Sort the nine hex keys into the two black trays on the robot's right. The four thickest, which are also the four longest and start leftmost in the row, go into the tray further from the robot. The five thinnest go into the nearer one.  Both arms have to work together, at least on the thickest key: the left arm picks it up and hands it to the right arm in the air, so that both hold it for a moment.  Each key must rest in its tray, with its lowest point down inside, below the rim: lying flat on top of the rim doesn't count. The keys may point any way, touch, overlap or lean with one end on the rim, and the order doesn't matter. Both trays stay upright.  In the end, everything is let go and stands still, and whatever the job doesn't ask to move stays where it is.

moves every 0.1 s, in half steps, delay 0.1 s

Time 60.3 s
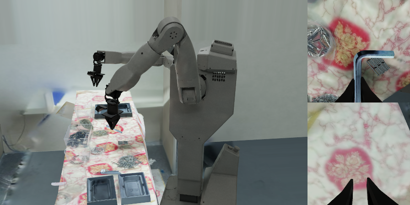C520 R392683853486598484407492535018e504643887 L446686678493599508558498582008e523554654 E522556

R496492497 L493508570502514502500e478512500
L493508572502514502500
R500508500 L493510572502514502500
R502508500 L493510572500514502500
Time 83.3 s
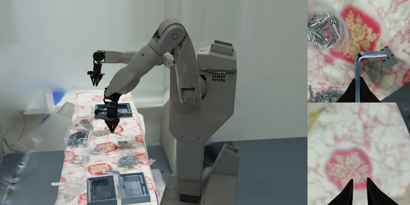C520 R392681853485598484407491534018e504642887 L448687668495599512553493585006e525554651 E522556

L495506572499514504500
L495506572500512502500
L495506570498512502500e479508506
L493506570497514504500e477510504
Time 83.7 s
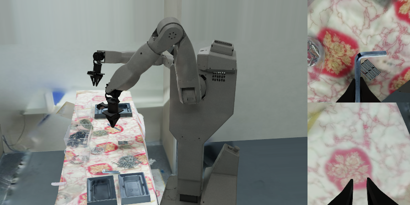C520 R392681853485598484407491534018e504642887 L446686682493599511560495580006e522554654 E522556

L493506574500514502500
L493508572500514502500
L491510570498514502500
L491508570497514504500e466508518
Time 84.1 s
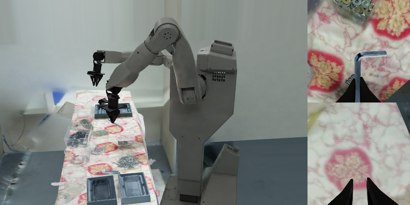C520 R392681853485598484407491534018e504642887 L444686697493599512568496573006e517555656 E522556

L489508571497514504500e465512516
L489508571499514504500
L489510569500514500500
L487510569498514500500
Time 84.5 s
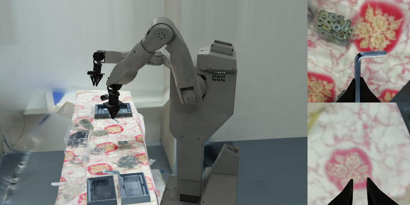C520 R392681853485598484407491534018e504642887 L442686713492599512576499565006e510555663 E522556

L483508570496514499500
L483508570496512499500e456512539
L481508568496512499500e455516536
L481508570498514500500
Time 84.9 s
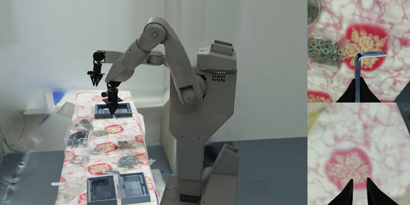C520 R392681853485598484407491534018e504642887 L439685726492599511582500558006e503556670 E522556

L479510569498514500500
L481512570496514497500
L481510572496514497500
L477510569496514499500
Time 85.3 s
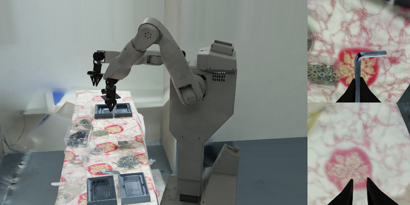C520 R392681853485598484407491534018e504642887 L435686739494599510587500550006e496558678 E522556

L475510569496514499500
L477510571496516499500
L475510569496514499500
L475510571498514498500
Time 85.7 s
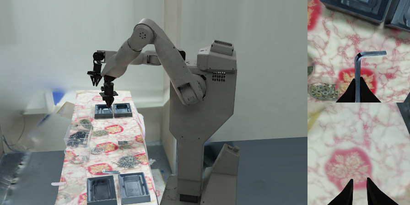C520 R392681853485598484407491534018e504642887 L430686753495599509591501541006e489560689 E522556

L475510571498514500500
L475512571498514500500e477518571
L477512571496514499500e482516578
L474510575496514499500
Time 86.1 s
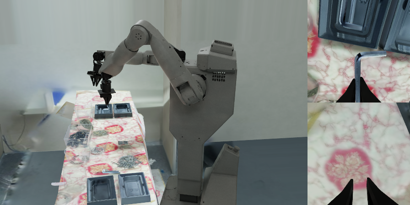C520 R392681853485598484407491534018e504642887 L425686766497600508595500533006e484563700 E522556

L476508577498514500500
L476510573498514500500
L475512569498514500500e481528568
L476514573498514500500e481532568
